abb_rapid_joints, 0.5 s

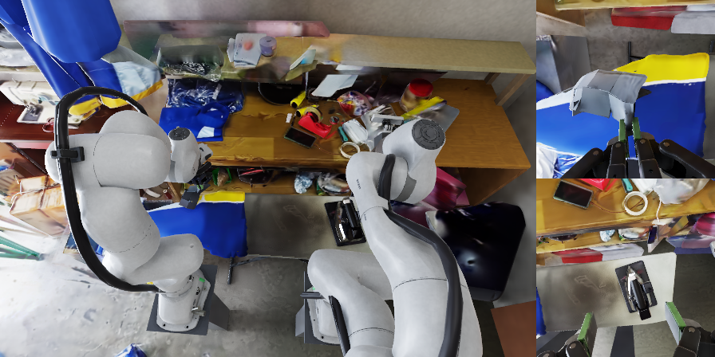R joints -3 -60 -10 -162 -4 126 -10, 343 -337 353, 40 3 -92, 4 -100 -1, 81. L joints 16 5 -13 -156 4 161 -6, 399 282 47, 0 0 -100, 10 -99 0, 9. Camera -190 -46 1113, 52 3 -86, 7 -100 0
T_ROB_R: MoveAbsJ [-3.1,-59.8,-10.4,-162.4,-4.1,126.3,-9.8], vmax, fine, tool0;
T_ROB_R: g_MoveTo 81.3;
T_ROB_L: MoveAbsJ [16.0,4.7,-13.2,-156.2,3.9,160.8,-5.8], vmax, fine, tool0;
T_ROB_L: g_MoveTo 8.9;

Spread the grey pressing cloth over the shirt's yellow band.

T_ROB_R: MoveAbsJ [-1.4,-38.1,-17.4,-164.8,-8.6,137.3,-20.1], vmax, fine, tool0;
T_ROB_R: g_MoveTo 62.2;
T_ROB_L: MoveAbsJ [1.0,21.0,-6.8,-150.4,17.7,170.8,-27.7], vmax, fine, tool0;
T_ROB_L: g_MoveTo 0.0;
